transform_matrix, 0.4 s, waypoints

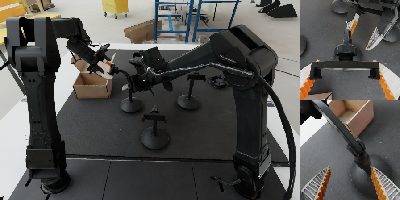R 373 99 137, 38 70 -60, 68 -65 -33, 59. L 405 176 197, -3 -76 -65, -100 4 0, 73. Camera -207 -4 561, 76 2 -65, 2 -100 0
right matrix: 0.620 0.685 0.383 0.373 0.284 -0.651 0.704 0.099 0.731 -0.327 -0.598 0.137; gripper: 0.059
left matrix: -0.027 -0.999 -0.031 0.405 -0.654 0.041 -0.755 0.176 0.756 0.000 -0.655 0.197; gripper: 0.073

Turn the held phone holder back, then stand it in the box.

right matrix: 0.526 0.433 0.732 0.395 0.160 -0.896 0.414 0.092 0.835 -0.101 -0.541 0.146; gripper: 0.055
left gripper: 0.058
